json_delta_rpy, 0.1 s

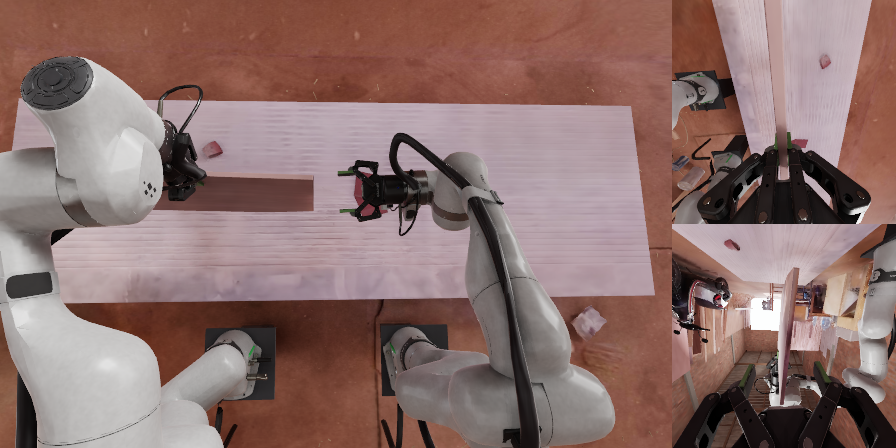R 477 -39 360, -3 100 -9, -99 -4 -10, 91. L 476 263 491, -1 -1 -100, 100 -2 -1, 13. Camera 295 3 1132, 13 -5 -99, -1 -100 5

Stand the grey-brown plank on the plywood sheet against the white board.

{"right": {"position": {"x": -0.2, "y": 13.0, "z": -0.6}, "rotation": {"roll": 0.2, "pitch": 0.2, "yaw": -0.1}, "grip": 0.92}, "left": {"rotation": {"roll": -0.1, "pitch": 0.2, "yaw": 0.1}, "grip": 0.00}}
